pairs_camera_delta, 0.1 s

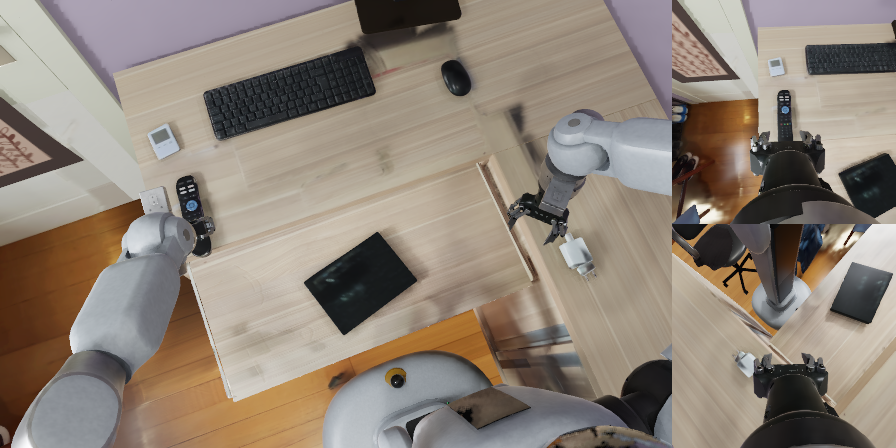R 399 25 1184, -1 52 85, -89 -40 23, 70. L -300 11 1168, -9 -7 99, 96 -27 7, 71. Camera 1302, 1 -26 -97

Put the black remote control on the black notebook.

R: position x=+19 y=-2 z=-4 rotation rx=+1.5 ry=-3.3 rz=-8.3 grip=+4 | L: position x=+0 y=+1 z=+0 rotation rx=+0.0 ry=+0.0 rz=+0.0 grip=+1
